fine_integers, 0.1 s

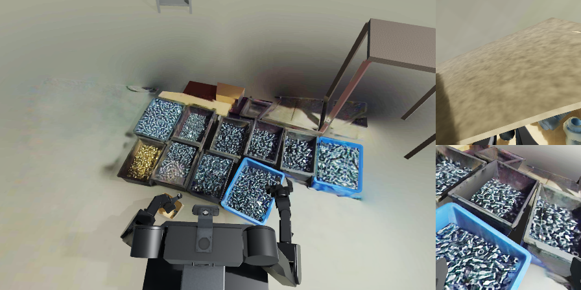R 423 -378 336, 93 -1 -36, 9 -96 27, 99. L 339 270 19, 7 -10 -99, -80 -60 0, 15. Camera -160 -41 1577, 55 1 -84, 4 -100 1
42274,-37812,33641,24301,3479,16700,9942,33915,27030,1855,27539,-13735,1748,1487

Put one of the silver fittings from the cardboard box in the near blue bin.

42284,-37784,33630,24303,3474,16697,9942,33575,26917,4738,27490,-13599,1817,0
